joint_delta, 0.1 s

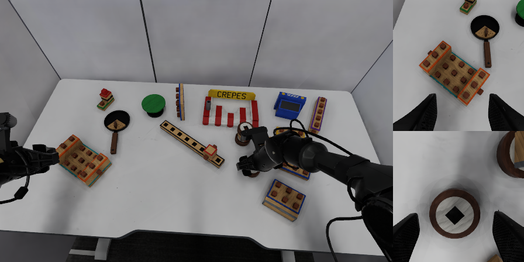R joints 23 107 -59 -5 32 10, 347 -162 42, 25 7 -97, 30 -95 0, 67. L joints 9 48 -45 0 50 -1, 236 346 251, 63 11 -77, 18 -98 0, 46. Camera 20 -8 695, 56 4 -83, 7 -100 0

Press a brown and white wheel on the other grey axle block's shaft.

R501508499496493509501 L500500500500500500501
